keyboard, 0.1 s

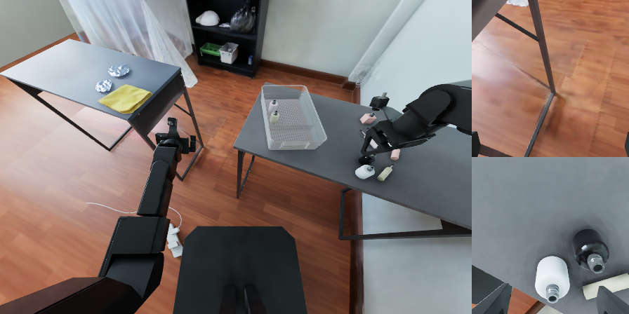R 391 351 228, 0 100 0, 97 0 22, 58. L -233 511 393, -7 52 85, 99 13 0, 99. Base. Camera 439, 0 87 50, 100 -1 0

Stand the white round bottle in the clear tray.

R> d2 s2 e1 z2
